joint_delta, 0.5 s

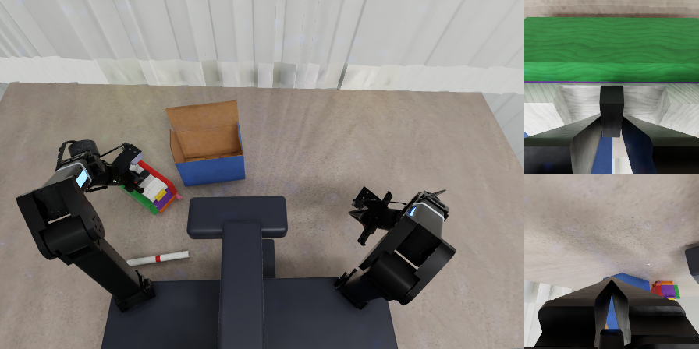R joints -46 86 44 -57 -44 -101, 224 -306 134, 43 55 -71, -78 62 1, 0. L joints 23 104 63 -33 29 58, 369 333 108, 42 -33 -85, 60 80 0, 18. Camera -97 -32 945, 49 -2 -87, -2 -100 1

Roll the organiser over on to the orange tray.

L493456535422483486482
